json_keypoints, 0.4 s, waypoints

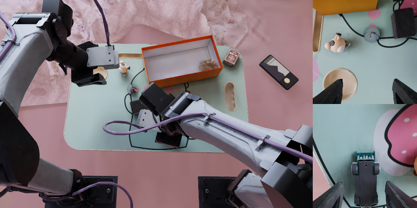R 171 -31 37, 0 7 -100, 97 -25 -2, 46. L 328 166 127, 6 -39 -92, -99 -13 -1, 54. Camera 48 4 714, 30 0 -95, 1 -100 0
{"right": {"points": [171.1, -39.9, 156.4, 139.1, -23.2, 37.2, 203.4, -39.5, 36.1]}, "left": {"points": [320.5, 213.2, 237.4, 290.9, 161.3, 127.0, 364.4, 170.6, 127.7]}}

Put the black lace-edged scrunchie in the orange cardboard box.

{"right": {"points": [170.7, -58.2, 222.9, 138.5, -40.5, 103.9, 203.1, -58.8, 102.6]}, "left": {"points": [320.7, 213.2, 237.4, 290.7, 161.4, 127.0, 364.7, 170.6, 127.7]}}
